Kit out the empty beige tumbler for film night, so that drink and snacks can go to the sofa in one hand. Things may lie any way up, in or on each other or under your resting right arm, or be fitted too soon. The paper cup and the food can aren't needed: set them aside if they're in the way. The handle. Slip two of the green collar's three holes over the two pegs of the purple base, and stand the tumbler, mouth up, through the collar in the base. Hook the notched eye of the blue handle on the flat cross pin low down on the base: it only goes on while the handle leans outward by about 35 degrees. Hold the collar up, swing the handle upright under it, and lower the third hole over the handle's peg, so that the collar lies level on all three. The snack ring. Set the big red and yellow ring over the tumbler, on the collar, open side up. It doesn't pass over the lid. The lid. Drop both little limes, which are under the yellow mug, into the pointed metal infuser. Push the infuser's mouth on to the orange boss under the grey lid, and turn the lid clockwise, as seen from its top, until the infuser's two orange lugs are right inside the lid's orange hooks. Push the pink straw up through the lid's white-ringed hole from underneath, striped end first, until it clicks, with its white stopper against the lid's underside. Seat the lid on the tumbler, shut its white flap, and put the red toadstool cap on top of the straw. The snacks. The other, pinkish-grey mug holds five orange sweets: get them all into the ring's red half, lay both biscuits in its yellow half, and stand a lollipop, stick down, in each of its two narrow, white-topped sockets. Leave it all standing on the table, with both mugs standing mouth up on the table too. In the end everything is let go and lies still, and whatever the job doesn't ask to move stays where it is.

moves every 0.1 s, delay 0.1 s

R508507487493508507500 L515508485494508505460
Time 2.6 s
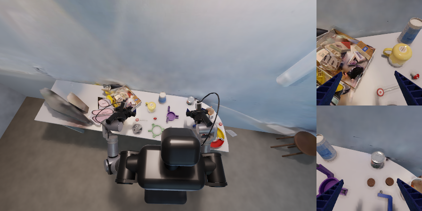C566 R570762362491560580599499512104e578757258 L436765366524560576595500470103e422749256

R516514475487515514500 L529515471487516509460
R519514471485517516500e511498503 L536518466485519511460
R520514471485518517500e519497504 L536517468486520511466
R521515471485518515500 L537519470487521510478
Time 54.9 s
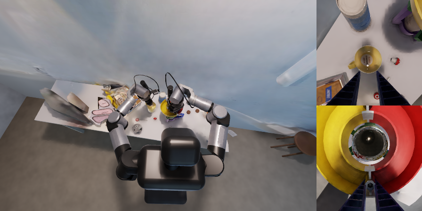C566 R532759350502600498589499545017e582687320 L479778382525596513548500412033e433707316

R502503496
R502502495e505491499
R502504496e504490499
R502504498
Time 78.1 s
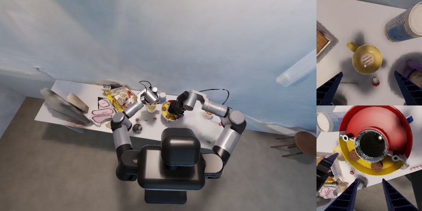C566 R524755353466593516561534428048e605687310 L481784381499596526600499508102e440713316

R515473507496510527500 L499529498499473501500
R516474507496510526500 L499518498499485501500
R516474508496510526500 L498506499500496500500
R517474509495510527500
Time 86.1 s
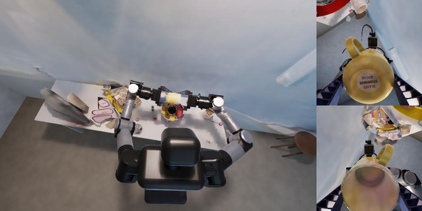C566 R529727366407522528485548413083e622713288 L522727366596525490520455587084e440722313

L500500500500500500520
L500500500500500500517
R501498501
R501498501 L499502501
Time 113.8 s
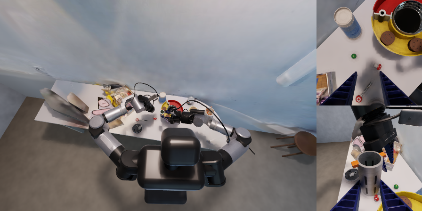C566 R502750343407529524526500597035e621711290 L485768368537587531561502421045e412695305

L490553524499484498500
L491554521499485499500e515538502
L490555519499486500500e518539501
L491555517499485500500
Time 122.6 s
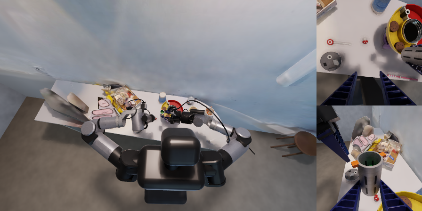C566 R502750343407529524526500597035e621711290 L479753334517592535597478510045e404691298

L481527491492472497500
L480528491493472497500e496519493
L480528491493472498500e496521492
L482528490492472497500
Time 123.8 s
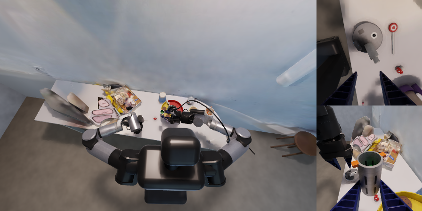C566 R502750343407529524526500597035e621711290 L457786324498599511514489598045e399706287

L481527492493471497500
L481527492492471497500
L489516495495483498500
L496505499499495499500
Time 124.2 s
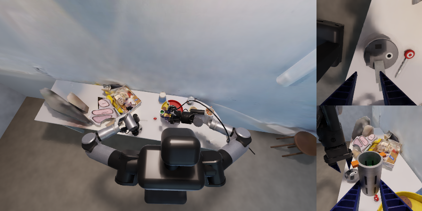C566 R502750343407529524526500597035e621711290 L450795321500600501478498597045e397710282

hold
hold
hold
hold
L500513500500501500482
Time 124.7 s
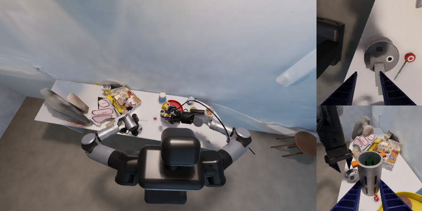C566 R502750343407529524526500597035e621711290 L449797321500600501473500596045e397711281

L500526500500501500482
L500530498499500500489
L499526498
L499514499
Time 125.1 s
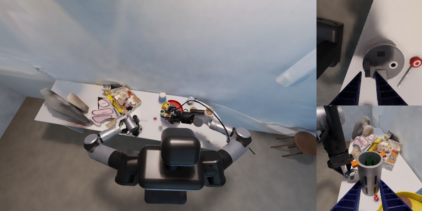C566 R502750343407529524526500597035e621711290 L450805321501600501474499597028e399715280

L499505499
hold
hold
hold
L500500500500500500472
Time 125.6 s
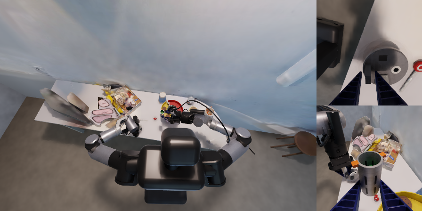C566 R502750343407529524526500597035e621711290 L449808321501600500474500597028e399716280

L500500500500500500472
L500500500500500500486
L500500500500500500491
L500500500500500500491
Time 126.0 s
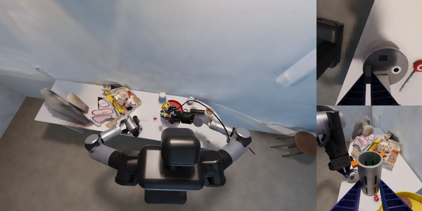C566 R502750343407529524526500597035e621711290 L449808321501600500474500597010e399716280

L500500500500500500491
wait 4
L501482500
L501463501
L506450505501503500491
L512448506501506500491
L517447508501508500491
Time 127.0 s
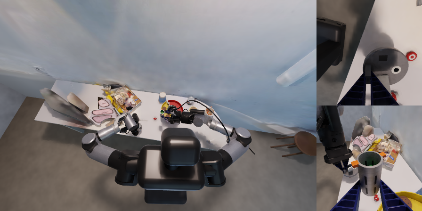C566 R502750343407529524526500597035e621711290 L451793321501600499476501597010e398710282

L517446509501508500491e506488518
L517446509501508500491e508486520
L519447508501509500491
L519447509502509500491
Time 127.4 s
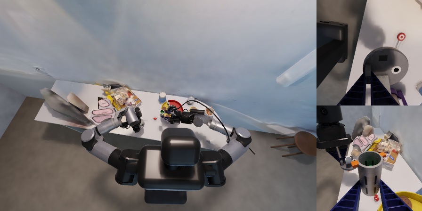C566 R502750343407529524526500597035e621711290 L458772323500600499487501599010e400703290

L519447509502509500491
L520448510501509500491e515470525
L522449510501510500491e518467525
L523450511501511500491
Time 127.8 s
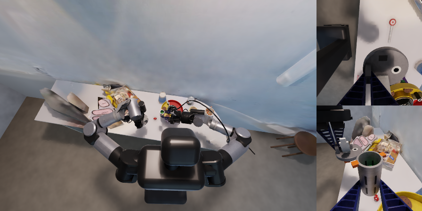C566 R502750343407529524526500597035e621711290 L465753325501600499499501600010e405696299

L526452511501512500491
L530454512501513500491
L532456512501515500491e531460519
L537464514500517500491
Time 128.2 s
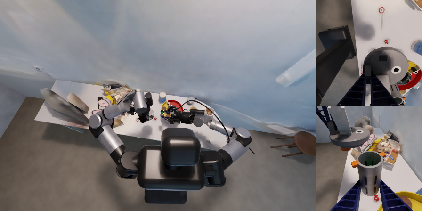C566 R502750343407529524526500597035e621711290 L477732330501600500520500598010e419684310

L543471516500519500491
L548483516500521500491
L550490518501522500491
L529497511500512500491e529490507
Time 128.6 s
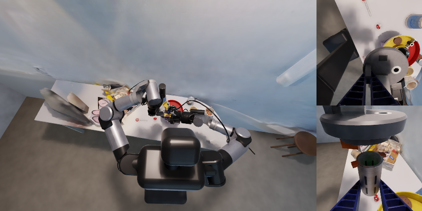C566 R502750343407529524526500597035e621711290 L496722336501600500549500587010e435674317

L508498503e508492500
L498499501
hold
hold
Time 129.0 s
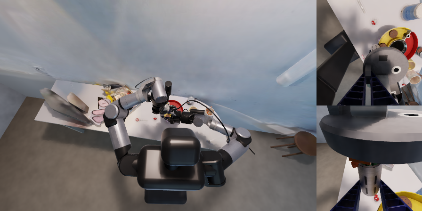C566 R502750343407529524526500597035e621711290 L500722338501600500554500584010e441672319

L499501501498499497491
L498503501496497494491
L497505502495495492491
L498504501496496492491e482494492
L498504501497498495491e485489492
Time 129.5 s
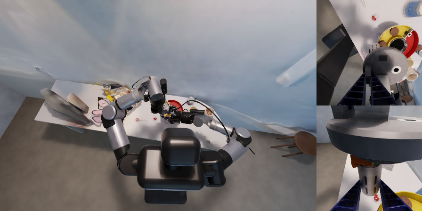C566 R502750343407529524526500597035e621711290 L500723338510599494551500586010e437674318

L496505502499498497491
L499505500499499498491
L500504499
L502504498e499492497
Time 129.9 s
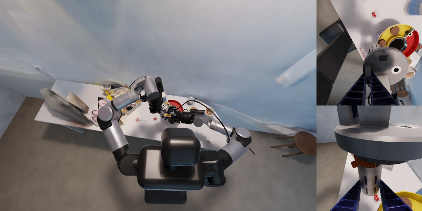C566 R502750343407529524526500597035e621711290 L499725339514599493548499588010e433672316

L503505498501500502491e503487497
L502503498503499505491
L503503497504500509491
L503504498506501511491
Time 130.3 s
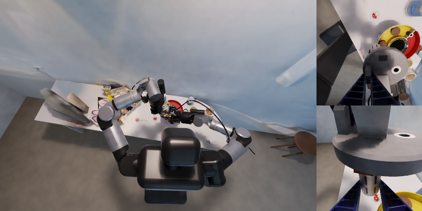C566 R502750343407529524526500597035e621711290 L500727338510599495548500588010e434668315

L502504499504501507491
L500505499502500503491e505489497
L499503500e502491497
hold
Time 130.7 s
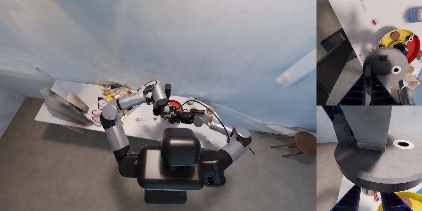C566 R502750343407529524526500597035e621711290 L501728338501600500548499588010e439665316

hold
hold
L498500501500510501491
L497500503500519501491
L497500504500521500491
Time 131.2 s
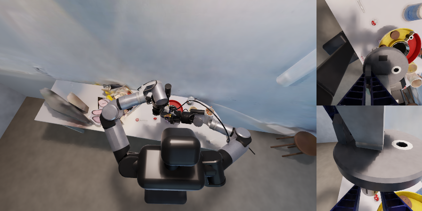C566 R502750343407529524526500597035e621711290 L500728338501600500557500582010e439665315

L497501504500521500491
L497501504500521500491
L498501505500521500491e503496499
L498500505500521500491e503494499
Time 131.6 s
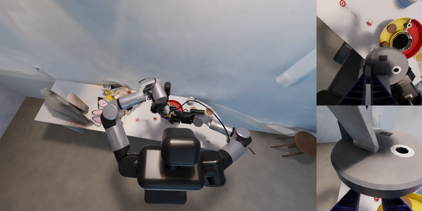C566 R502750343407529524526500597035e621711290 L499728340501600500580499559010e439666316

L498500505500521500491
L498500505500521500491
L499501506500521500491
L500501506500520500491
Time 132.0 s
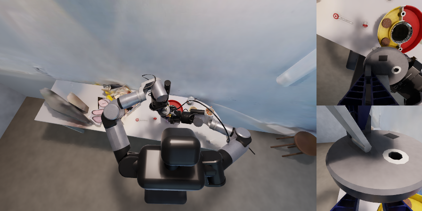C566 R502750343407529525526500597035e621711290 L498728342501600500595499530010e441665316

L500501505500518500491e505496500
L500501504500514500491e504493498
L500500504501510500491
L500500504501509500490
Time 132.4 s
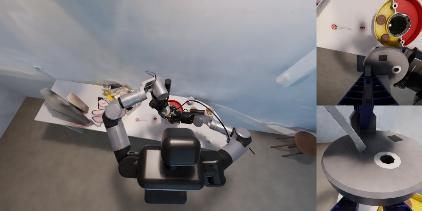C566 R502750343407529525526500597035e621711290 L498728343501600499600499507010e442664316

L501500504501510500490
L501501503500506500490
L501501502
hold
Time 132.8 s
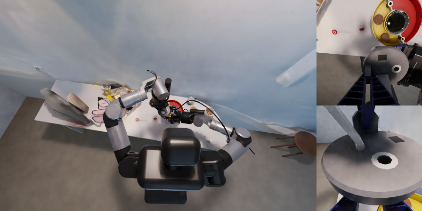C566 R502750344407529525526500597035e621711290 L498728344500600499600499496010e443664316

hold
hold
R499500499500500500519
R499500499500500500518
R500500500500499500516
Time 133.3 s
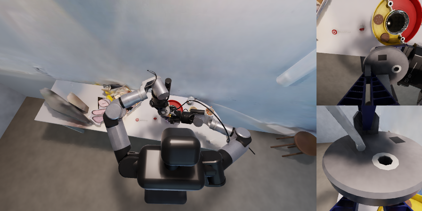C566 R502750343407528524526500597043e621711290 L498728344500600499600499496010e443664316

R502502501
R502502502
R502502502
R502502502
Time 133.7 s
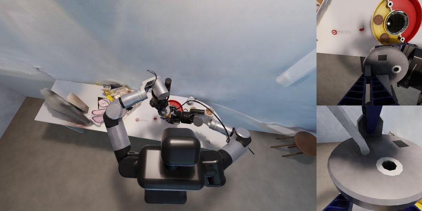C566 R501749343407528523524500597052e621712290 L498728344501600499600499496010e443664316

R502502501
R502503501
R520503496
R539503491500501498500
R543519483497502491500
R537533476496501485500e517482480
R533541471495499482500e512481487
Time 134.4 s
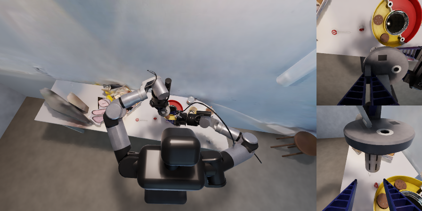C566 R515754338410536524525499597052e627708281 L498728344501600499600499496010e443664316

R531541472495499481500
R531541471495499480500
R531540470496499481500
R531540471496499481500
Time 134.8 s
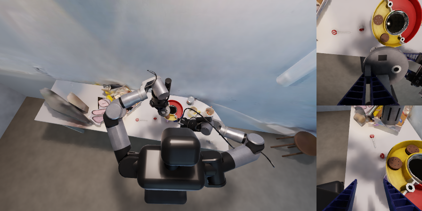C566 R527770326423561519524499597052e631700278 L498728344501600499600499496010e443664316

R531540471495499481500
R532540471495500482500e501510493
R532541470495500482500e500515493
R530540469494500482500
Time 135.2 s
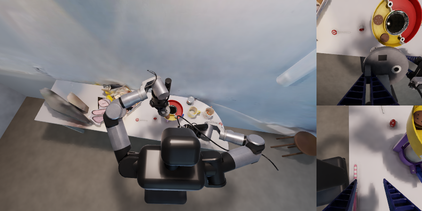C566 R540787314443581514523499597052e631701276 L498728344501600499600499496010e443664316

R530540470494499481500
R530540470495499481500
R531540469495500481500
R518524480496500490500
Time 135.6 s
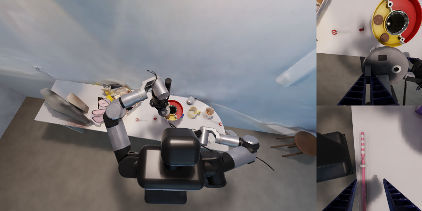C566 R553803303467594508521499598052e629709276 L498728344501600499600499496010e443664316

R506508492498500497500
R503502500
R502501500
hold
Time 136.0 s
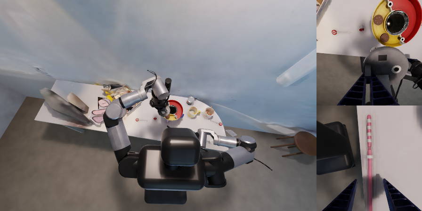C566 R555807299472596506521500598052e628712276 L498728344501600499600499496010e443664316

hold
R502501500
R502501500
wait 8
R496511501500500500480
R492522502500500500480
R491524499499500500488
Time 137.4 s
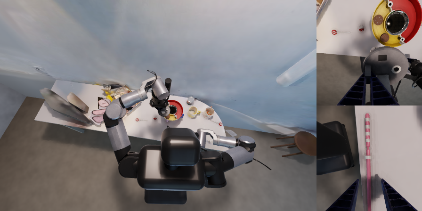C566 R555808300473596506521500598044e628713276 L498728344501600499600499496010e443664316

R493522499
R496512500
R499504499
hold
